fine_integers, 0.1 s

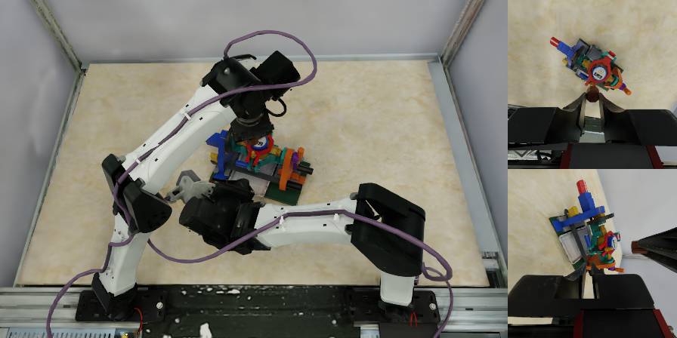R 247 29 141, 90 9 -42, 41 -45 79, 11. L 323 3 230, 49 7 -87, 24 -97 5, 26. Camera -167 -35 953, 49 4 -87, 1 -100 -4
24740,2884,14102,19258,12562,13008,1052,32310,258,23031,-30032,-3787,-7964,2580

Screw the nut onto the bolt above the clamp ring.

24441,2911,14875,16935,13533,13540,772,31860,133,19686,-29323,-3934,-7699,0
